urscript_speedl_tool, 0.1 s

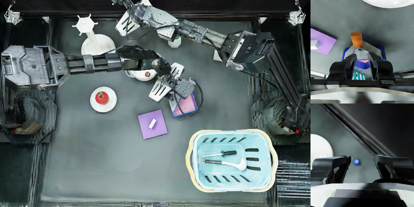R -111 774 494, -46 76 46, 70 -1 72, 39. L 73 793 201, 38 87 -31, 61 1 79, 23. Camera 850, 0 98 21, 100 0 0

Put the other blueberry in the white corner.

speedl(in_tool([-0.025, -0.021, 0.065, 0.00, 0.00, 0.00]), a=5) # right
rq_move(85) # right
speedl(in_tool([-0.035, -0.043, -0.085, -0.02, 0.07, -0.26]), a=5) # left
rq_move(162) # left
